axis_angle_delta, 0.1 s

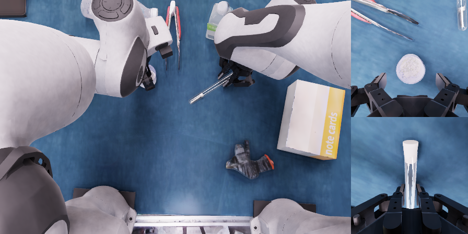R 401 -70 25, -22 29 -93, -80 -60 0, 17. L 390 165 84, 2 -4 -100, -89 -45 0, 85. Camera 120 59 846, 19 1 -98, 7 -100 0

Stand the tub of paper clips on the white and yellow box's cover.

right rotation: 0.10 -0.31 -0.95 0.1; gripper: 4.0
left position: 0.0 0.0 -1.7; rotation: 0.10 0.13 0.99 0.2; gripper: 8.5
